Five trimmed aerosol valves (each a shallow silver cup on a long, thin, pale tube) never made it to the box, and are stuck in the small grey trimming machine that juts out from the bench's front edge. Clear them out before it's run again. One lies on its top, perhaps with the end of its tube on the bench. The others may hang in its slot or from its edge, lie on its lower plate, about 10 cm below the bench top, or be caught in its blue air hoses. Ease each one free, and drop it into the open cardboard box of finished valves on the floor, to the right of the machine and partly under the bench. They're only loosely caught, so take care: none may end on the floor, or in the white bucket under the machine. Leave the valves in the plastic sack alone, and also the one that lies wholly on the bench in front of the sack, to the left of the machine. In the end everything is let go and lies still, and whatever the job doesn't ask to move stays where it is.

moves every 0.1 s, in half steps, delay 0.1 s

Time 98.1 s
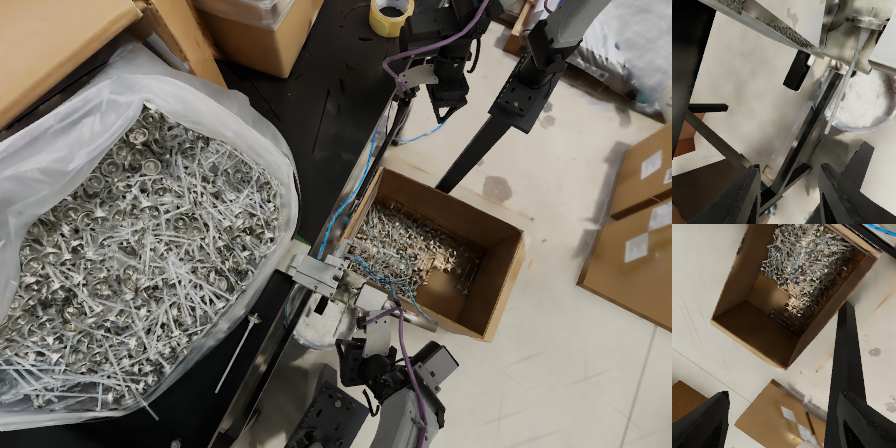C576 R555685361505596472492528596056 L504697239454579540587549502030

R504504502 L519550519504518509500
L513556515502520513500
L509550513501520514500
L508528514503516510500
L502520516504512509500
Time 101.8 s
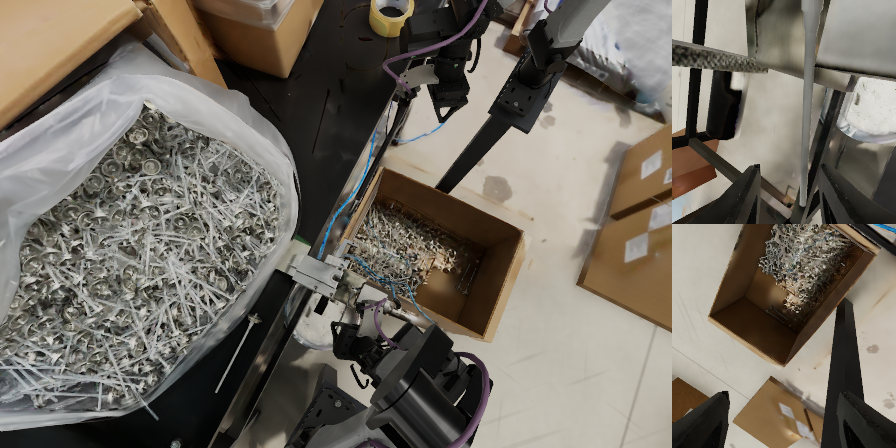C576 R556686361506596473492528596056 L500725247453576545580558485029

L504514519506502495500
L503514520506502495500
L505514524506502495500
L507508520506502495500
L510504517506502495500
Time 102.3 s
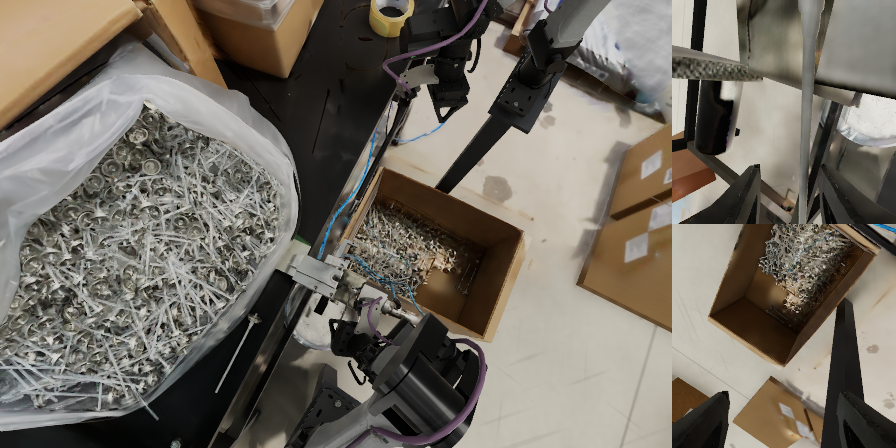C576 R556686361506596473492528596056 L499727248453576545580558485029

L513500515506502495500
L512500513506500495500
L511500512505500496500
L511500512505500496500
L510500510505500496500
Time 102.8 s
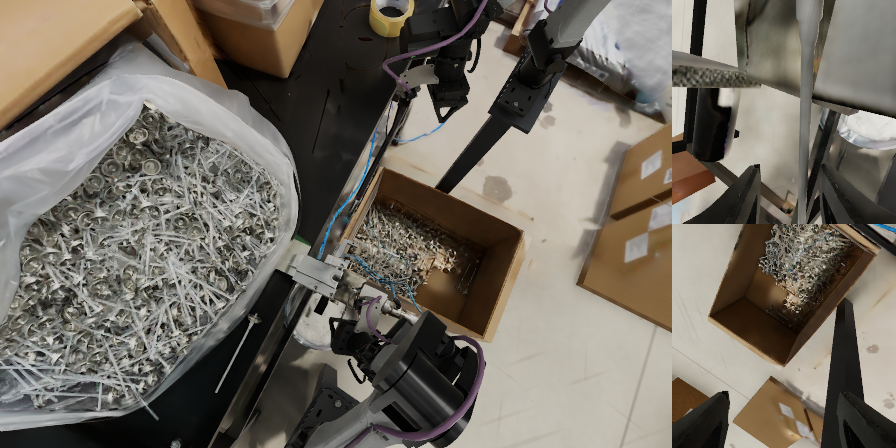C576 R556686361506596473492528596056 L499728249454576546580558485029

L506500505
hold
hold
hold
hold
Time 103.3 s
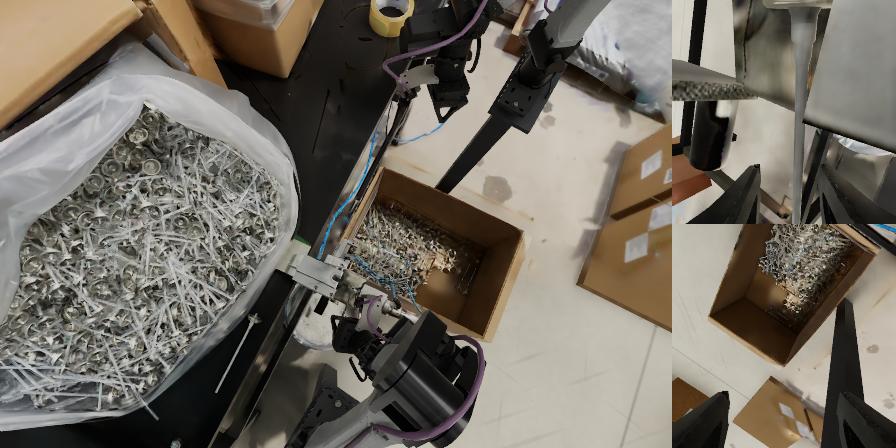C576 R556686361506596473492528596056 L500728250455576547581557486029

L500500500499500498471
L500500500499500498471
L500500500500500500490
hold
hold
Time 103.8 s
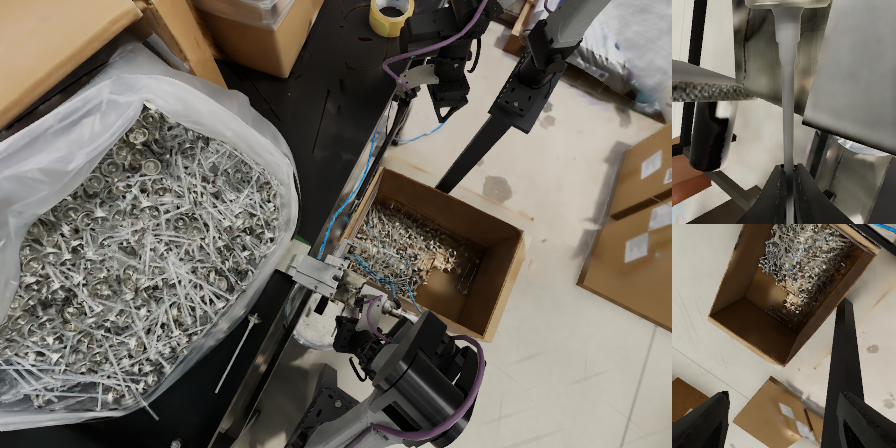C576 R556686361506596473492528596056 L500728251455576547581557486003

hold
L498488501
L495474504
L499452506
L507432512
L515416511
L521408505
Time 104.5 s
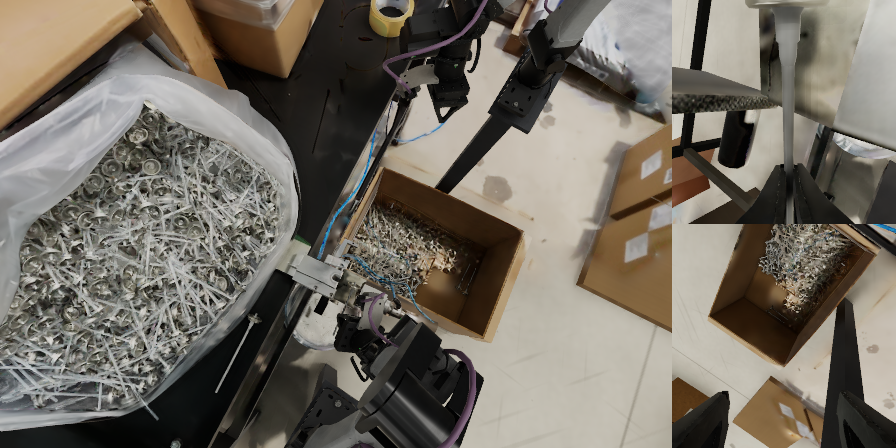C576 R556686361506596473492528596056 L502721252456576549582556487003

L530422520492500503498
L536440533490500503498
L534458540487498502498
L535474544486500501498
L535484551483500497498
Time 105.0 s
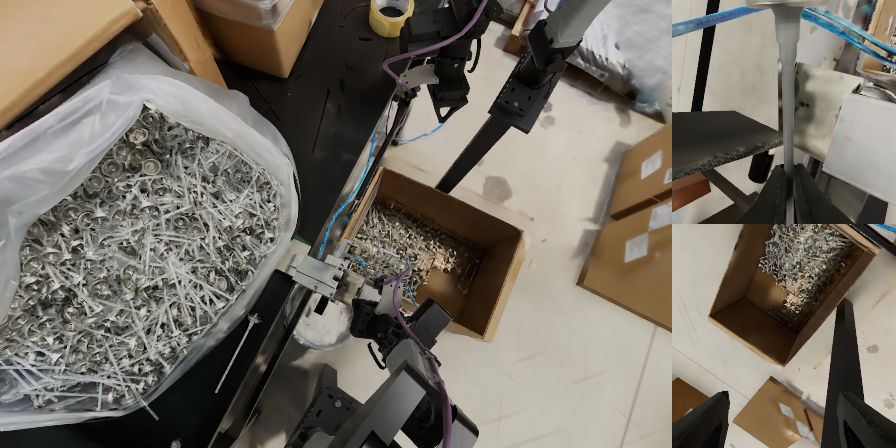C576 R556686361506596473492528596056 L510708261457576549583555488003

L541494559481500494498
L528502539482502496498
L530508538481504494498
L532512541481504494498
L544512560481502491498
